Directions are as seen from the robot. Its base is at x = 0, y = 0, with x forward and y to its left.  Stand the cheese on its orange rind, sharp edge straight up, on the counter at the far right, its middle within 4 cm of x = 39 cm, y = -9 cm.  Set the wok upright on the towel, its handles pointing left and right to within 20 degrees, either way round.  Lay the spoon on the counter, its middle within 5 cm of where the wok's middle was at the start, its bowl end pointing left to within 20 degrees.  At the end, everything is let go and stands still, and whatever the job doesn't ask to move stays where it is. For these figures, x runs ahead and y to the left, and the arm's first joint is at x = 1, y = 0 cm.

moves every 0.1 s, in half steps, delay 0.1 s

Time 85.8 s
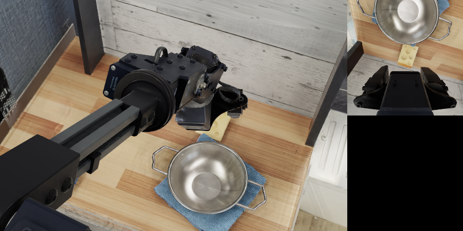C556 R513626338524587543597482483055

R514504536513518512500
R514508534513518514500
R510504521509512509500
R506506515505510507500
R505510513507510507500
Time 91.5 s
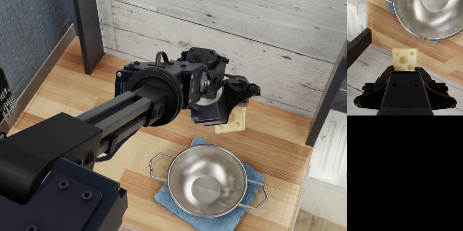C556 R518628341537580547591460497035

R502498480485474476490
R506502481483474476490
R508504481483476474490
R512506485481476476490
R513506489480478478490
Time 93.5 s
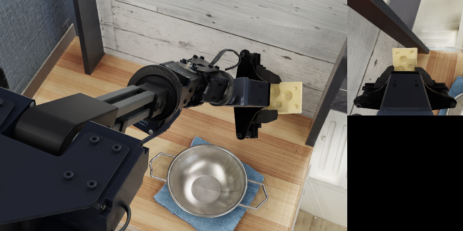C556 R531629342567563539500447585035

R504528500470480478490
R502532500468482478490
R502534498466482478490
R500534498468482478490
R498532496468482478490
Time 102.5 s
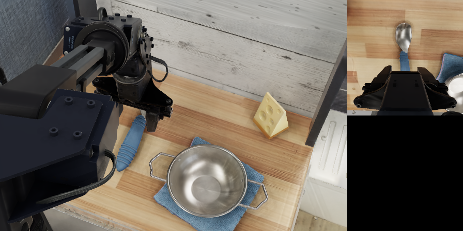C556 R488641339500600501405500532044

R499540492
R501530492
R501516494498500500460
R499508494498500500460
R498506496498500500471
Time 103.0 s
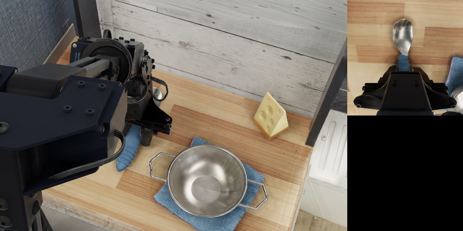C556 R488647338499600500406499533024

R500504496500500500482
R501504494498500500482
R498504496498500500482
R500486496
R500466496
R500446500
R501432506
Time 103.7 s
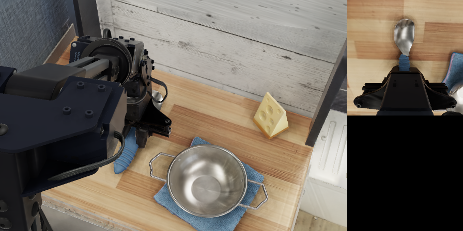C556 R487646336498600496406500533019

R503450508508500499490
R503474508508500497490
R501488506
R501490506
R502488504
R502490504
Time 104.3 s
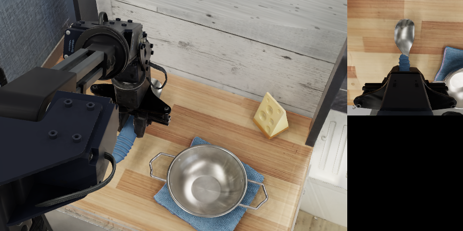C556 R487640337498600498406499533019

R502490504
R502494504
hold
hold
hold
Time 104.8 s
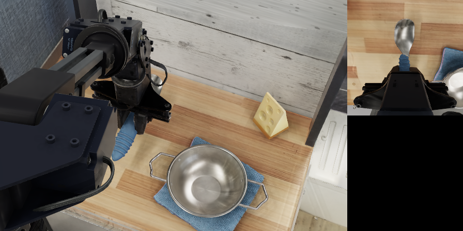C556 R487639337499600499406499533019

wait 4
R504494502500484500490
R506488505498468502490
R507486509500464500490
R511488509500464500490
R513490510500464500490
R515494512500464502490
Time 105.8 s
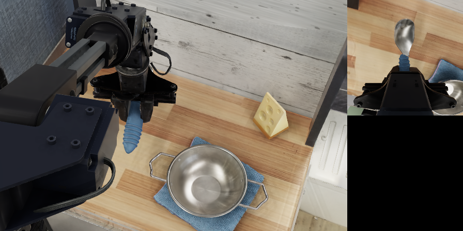C556 R489635339499600499400499505019

R517498512498464502490
R515504510498466502490
R513508510498466502490
R513514510496464502490
R511520509496464502490
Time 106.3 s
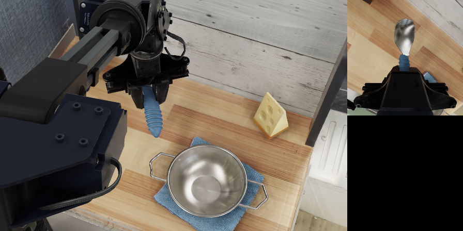C556 R493633343501600501404501471019

R511524507496466502490
R507526505496466502490
R506528503496464502490
R504528504498464504490
R504530502500464504490
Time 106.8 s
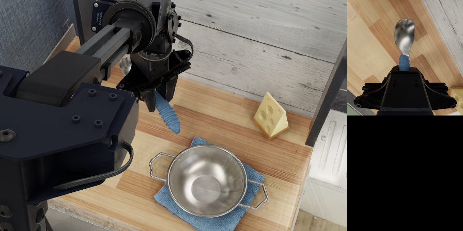C556 R496636344501600499420500440019

R502532500498466504490
R500530500498466504490
R498532498498466504490
R498530496498466502490
R498532496496466502490
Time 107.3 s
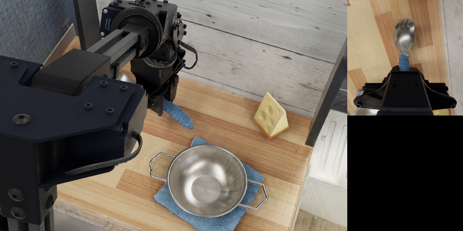C556 R497640346502600501445502417019

R499532494496466504490
R497526494496480504490
R495524491496496504490
R497526492
R497530492
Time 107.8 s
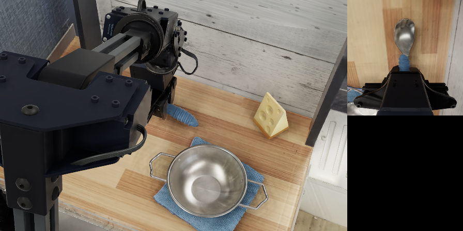C556 R497644346502600501461502408019

R495532493496498504490
R495528493496498504490
R497520492496500504515
R495516493496500504515
R497516492496500504512
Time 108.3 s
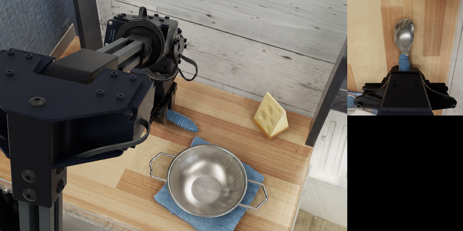C556 R497646346502600501462501408025

R497516492
R495514493
R497512492
R497510494
R498508498
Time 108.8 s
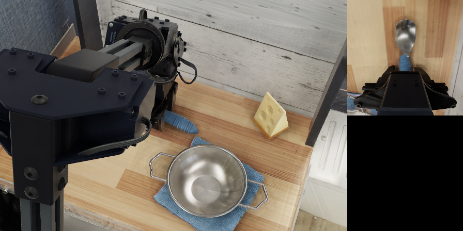C556 R497648345501600499462500407032

hold
hold
hold
R500472500
R500442500
R498408498
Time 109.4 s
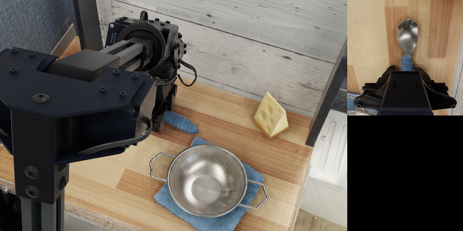C556 R496647344500600496462496408032

R498382502508500499500
R498384498508500497523
R497398492509500495523
R497440494506500497513
R500470502506502497500
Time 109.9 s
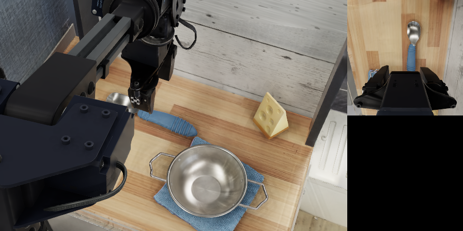C556 R495625341498600497463497407055

R502486502
R502488502
R502488502
R502486502
R500488502
R502492502
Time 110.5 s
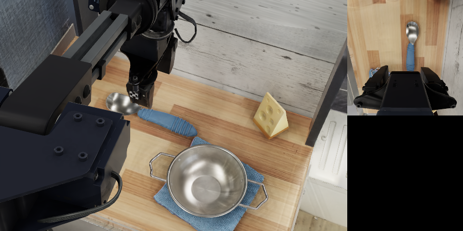C556 R495624342499600498461498408055

hold
hold
hold
hold
hold
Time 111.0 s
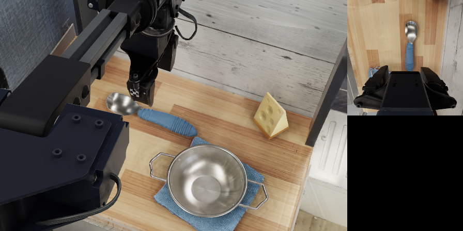C556 R496624342499600498461498408055

hold
hold
hold
hold
hold
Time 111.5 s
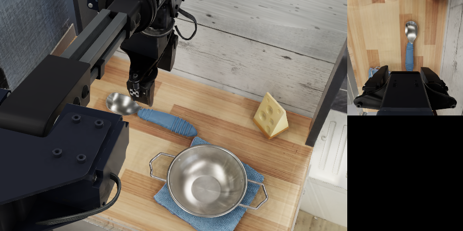C556 R496624342499600498461498408055

hold
hold
hold
hold
hold
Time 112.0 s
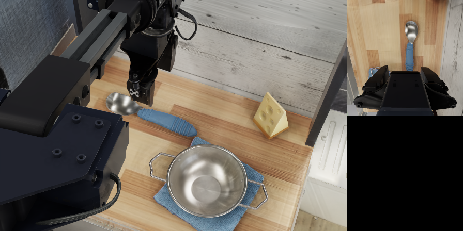C556 R496624342499600498461498408055

done
